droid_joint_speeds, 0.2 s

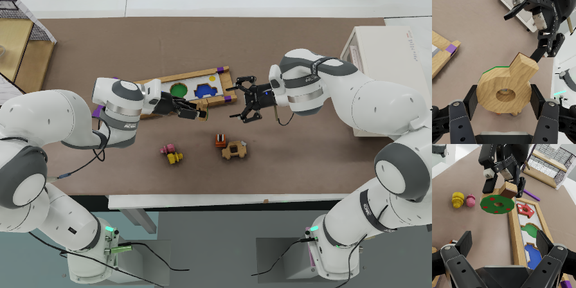R joints 31 -12 -5 -149 94 132 -157, 380 -60 165, 6 89 -44, 92 12 37, 87. L joints -41 -12 1 -149 -96 136 91, 361 35 150, 6 -87 -49, -75 -36 56, 66. Camera -241 -13 1200, 42 0 -91, -1 -100 0

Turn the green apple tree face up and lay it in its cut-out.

[0.01, 0.04, 0.03, 0.02, 0.06, 0.03, -0.02, 0.01, -0.01, 0.04, 0.01, 0.02, -0.13, -0.05, 0.06, 0.71]
